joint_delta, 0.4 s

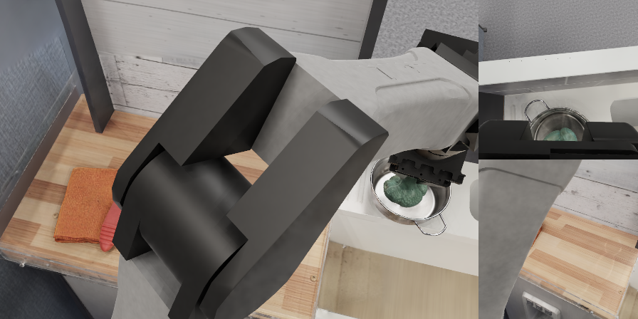R joints -36 116 86 -32 -16 -25, 387 -246 51, 52 -5 -85, -11 -99 -1, 14. Camera -12 -128 603, 55 14 -82, 25 -97 0

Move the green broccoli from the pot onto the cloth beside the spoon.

R498470535437498498486
